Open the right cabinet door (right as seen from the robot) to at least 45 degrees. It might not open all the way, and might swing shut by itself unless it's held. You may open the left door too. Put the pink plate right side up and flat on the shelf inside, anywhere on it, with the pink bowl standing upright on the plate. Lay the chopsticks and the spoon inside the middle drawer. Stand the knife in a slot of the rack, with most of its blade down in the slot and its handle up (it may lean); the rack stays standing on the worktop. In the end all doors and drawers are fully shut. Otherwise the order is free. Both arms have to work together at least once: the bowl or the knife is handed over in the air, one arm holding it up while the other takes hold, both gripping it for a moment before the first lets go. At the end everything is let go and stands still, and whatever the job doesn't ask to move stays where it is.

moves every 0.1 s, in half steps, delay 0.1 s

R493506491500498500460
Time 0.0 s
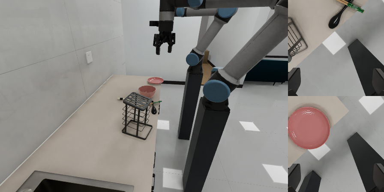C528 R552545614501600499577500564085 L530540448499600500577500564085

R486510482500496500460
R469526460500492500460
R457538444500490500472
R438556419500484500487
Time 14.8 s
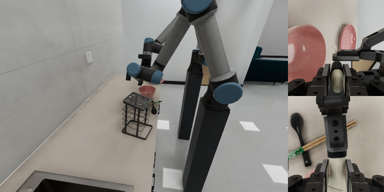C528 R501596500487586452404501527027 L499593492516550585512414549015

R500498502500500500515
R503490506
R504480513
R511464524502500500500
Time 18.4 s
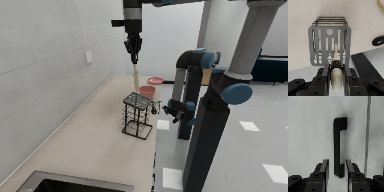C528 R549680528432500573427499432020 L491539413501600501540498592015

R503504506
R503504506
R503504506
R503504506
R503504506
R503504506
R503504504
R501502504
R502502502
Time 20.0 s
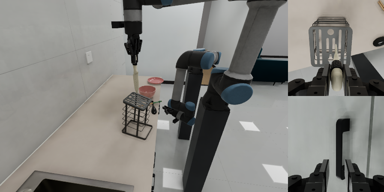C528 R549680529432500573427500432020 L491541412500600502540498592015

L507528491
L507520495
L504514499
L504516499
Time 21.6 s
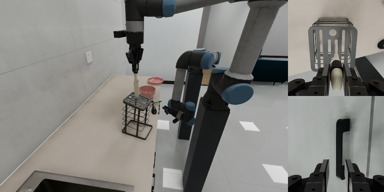C528 R549680529432500573427500432020 L492550411498600502540499592015

L504502501
hold
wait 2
L500512502
L500524502
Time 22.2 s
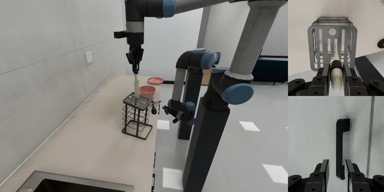C528 R549680529432500573427500432020 L492550411499600502540499591015

L502546502
L502558502
L501570504
L499570504
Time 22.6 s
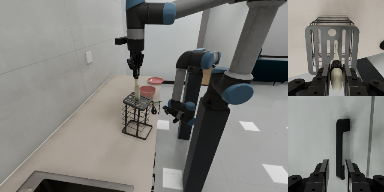C528 R549680529432500573427500432020 L493559411498600502540499591015

L499556504
L499542504
L499530504
L499528504
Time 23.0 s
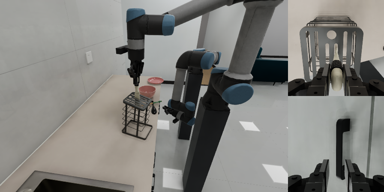C528 R549680529432500573427500432020 L493568411498600502540499591015

L499522504
L499518504
L499516504
L499516504
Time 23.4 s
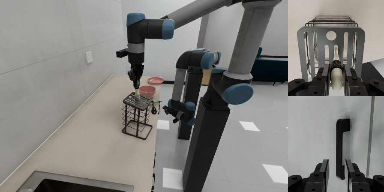C528 R549680529432500573427500432020 L493571411498600502540499591015

L499512504
L499506504
L499502504502500500530
L499502504502500500530
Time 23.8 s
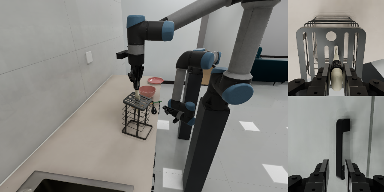C528 R549680529432500573427500432020 L493572411498600502540499591015

L499502504502500500530
L500500502500502500519
L500500502500502500507
hold
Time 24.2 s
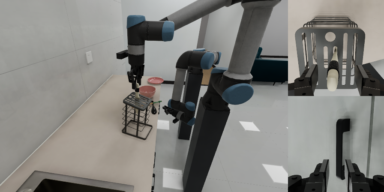C528 R549680529432500573427500432020 L493572411498600503541498591045

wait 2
R491502507
R482502516500504500500
R464504530500510500500
R455506537500512500500
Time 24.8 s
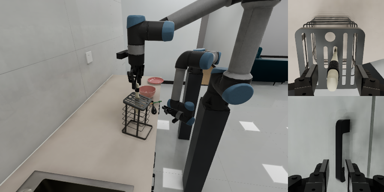C528 R546681531433500575425500433020 L493572411498600503541498591045

R461504533500510500500 L500488500
R475502525 L500478500
R484500518 L500448500
R484500518 L500426500
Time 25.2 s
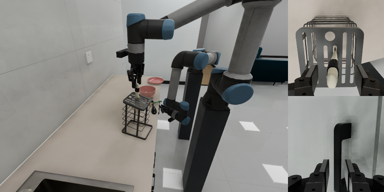C528 R541681536437500578422500437020 L493569411499600503541498591045

R488500517 L501412506500502500500
R492500517 L502418512500506500500
R495498509 L509442537498524500500
R495498505 L513464558498538500500
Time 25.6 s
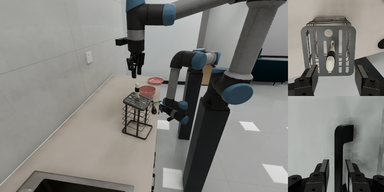C528 R540682539437500578422500437020 L493555413499600503545498589045

R502498502 L522490594498560500500
R508498503 L528504610498570500500
R526498503 L536518628498580504500
R538496501500498500500 L538524630499578506500
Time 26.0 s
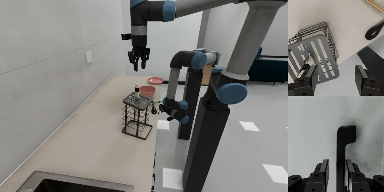C528 R541682539437500577423500437020 L498555432500600502577499564045

R566496502500496500500 L542534630500576512470
R584496503500494500500 L542542628504572515470
R604496509498490500500 L544550625507568521472
R607496514498486500500 L545554623509564523486
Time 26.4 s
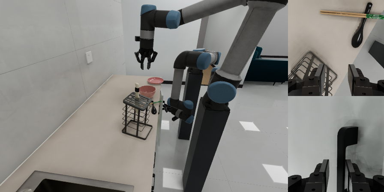C528 R555682540434500575425501434020 L505562455493600505597506523016

R608494522498480500500 L547558621511560526500
R606494526500478502500 L547558621511560524500
R604494536500476502500 L547558621513560524500
R602496539500476500500 L547558623511562524500
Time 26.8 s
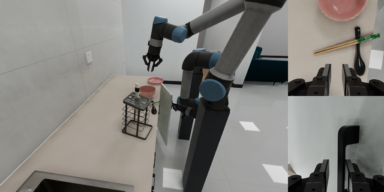C528 R575682545425500566434500425020 L514573477482597517597521487015

R601498549500476500500 L547558623511562524500
R598500553500476500500 L547560623511562524500
R595500563500476500500 L549560621511562524500
R592498566500476500500 L549562621511562524500
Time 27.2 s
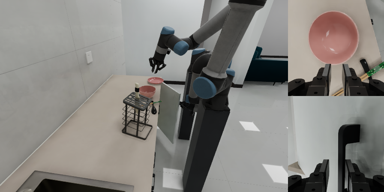C528 R593682554416500554446500416020 L522583500477591533581537454015

R580498567500480500500 L549560621511560524500
R571498562500482500500 L549562621511560524500
R548500547500488500500 L549562621511560524500
R532498532500490500500 L549564621511560524500
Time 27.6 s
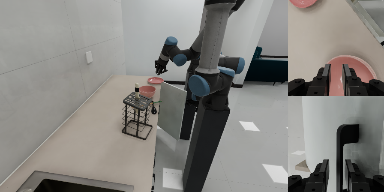C528 R606681565410500543457500410020 L531593522479585548552551432015

R512500514 L543568618509554521500
R505498507 L537574620508546517500
L523582616504534513500
L516588613505526509500
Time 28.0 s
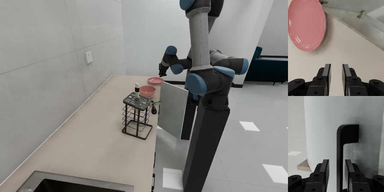C528 R607682566409500542458500409020 L538606543486580558523560423015

L503594605503514506500
L497598602502506502500
L495588588
L495574574
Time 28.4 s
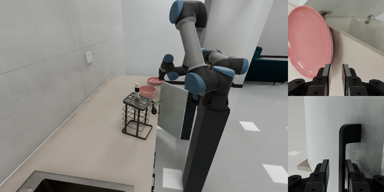C528 R607681566409500542458500409020 L538623562487579560517561423015

L496550548
L496536534
L498516516
L499508508
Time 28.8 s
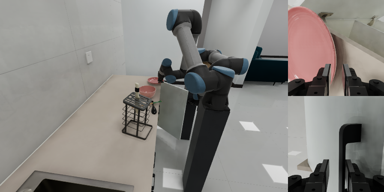C528 R607681567409500542458500409020 L537630569487579560517561423015

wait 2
L497508506
L495512511
L493522519
L493528523
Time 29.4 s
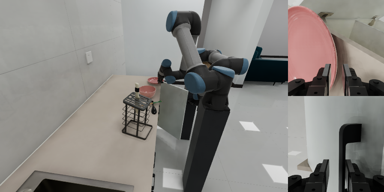C528 R607681567409500542458500409020 L537632570487579560517561423015

L493528519
L496522514
L497514510
L497514510
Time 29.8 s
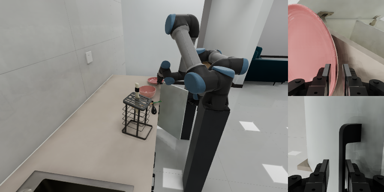C528 R607681567409500542458500409020 L536636574487579560517561423015

L497510508
L497510506
L499506504
L500504502
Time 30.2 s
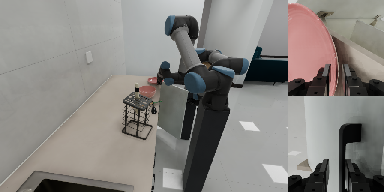C528 R607681567409500542458500409020 L536637575487579560517561423015

L500502500500500500485
L498502500500500500485
L498504500500500500486
L498504500500500500494
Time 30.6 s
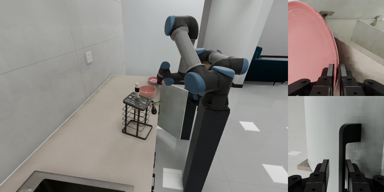C528 R607681567409500542458500409020 L536637575487579560517562423006

L500504498500500500494
L500504498498500500494
L498504498
hold
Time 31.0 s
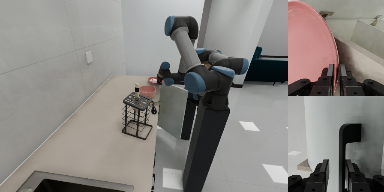C528 R607681567409500542458500409020 L536637575487579560517561423006

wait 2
L500490498500498500494
L500478498502496498494
L503450492505492495494
L504432486507490493494
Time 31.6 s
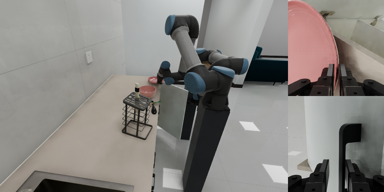C528 R607681567409500542458500409020 L536634574487579560519562424006

L509422459505494495494
L510426435
L526434407500508498494
L537440398502512498494
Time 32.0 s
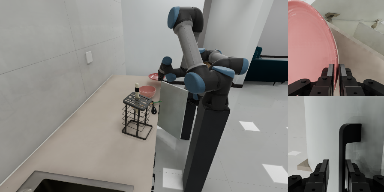C528 R607681567409500542458500409020 L538622564488578561522562425006

L566466396502520500494
L583486402502522500494
L598510410502526500494
L600518414502528500494
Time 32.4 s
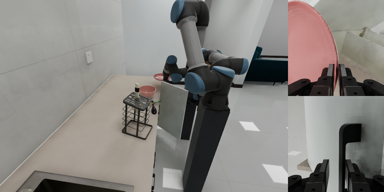C528 R607681567409500542458500409020 L552619546497578562512562423006

L591548423502524500494
L582570430500520500494
L559602451500510500494
L541616465
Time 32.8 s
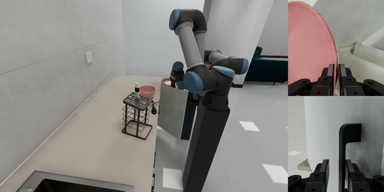C528 R607681567409500542458500409020 L567630533505578563502563422006

L521632480500498500494
L512636485500496500494
L505636493500492500494
L503636492500492500494
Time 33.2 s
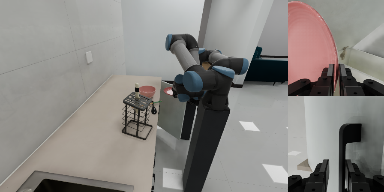C528 R607681567409500542458500409020 L569654530503578563504563422006

L496634501500488500494
L487636508500484500494
L471630522500478500494
L462626531500474500494
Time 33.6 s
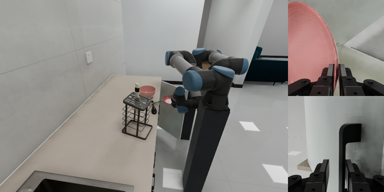C528 R607681567409500542458500409020 L567679531497578563511563423006

L446614545502468500494
L437608550500464500494
L426596559500460500494
L419590562500458500494
